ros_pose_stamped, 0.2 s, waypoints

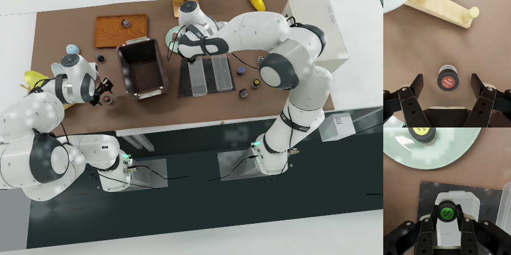R 474 -50 53, -1 0 -100, 2 -100 0, 34. L 304 413 35, 0 0 -100, 73 -68 0, 77. Camera -209 7 1086, 28 -2 -96, -10 -99 -1
right_pose: {position: {x: 0.4736, y: -0.0497, z: 0.0525}, orientation: {x: 1.000, y: 0.010, z: -0.003, w: 0.002}}
right_gripper: {position: 0.0338}
left_pose: {position: {x: 0.3035, y: 0.4128, z: 0.0350}, orientation: {x: -0.917, y: -0.399, z: -0.001, w: 0.001}}
left_gripper: {position: 0.0770}

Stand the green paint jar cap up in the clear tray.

right_pose: {position: {x: 0.4736, y: -0.0497, z: 0.0526}, orientation: {x: 1.000, y: 0.010, z: -0.003, w: 0.002}}
right_gripper: {position: 0.0478}
left_pose: {position: {x: 0.3035, y: 0.4128, z: 0.0350}, orientation: {x: -0.916, y: -0.401, z: -0.001, w: 0.001}}
left_gripper: {position: 0.0372}
